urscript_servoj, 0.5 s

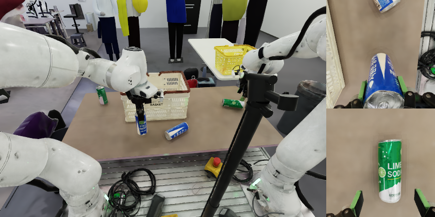R joints 28 -6 -38 -137 9 133 -87, 487 -455 90, 5 16 -99, 96 -28 0, 88. L joints -32 -31 -7 -153 -3 122 49, 286 179 138, 0 0 -100, -100 -9 0, 54. Camera -304 133 674, 77 -9 -63, -10 -99 1
servoj([0.4914, -0.1077, -0.6584, -2.3946, 0.1658, 2.3280, -1.5110]) # right
rq_move(0) # right
servoj([-0.5506, -0.5483, -0.1249, -2.6693, -0.0579, 2.1323, 0.8575]) # left
rq_move(98) # left

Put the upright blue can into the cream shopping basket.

servoj([-0.5089, -0.5415, -0.0927, -2.3002, -0.0308, 1.7629, 0.8370]) # left
rq_move(215) # left
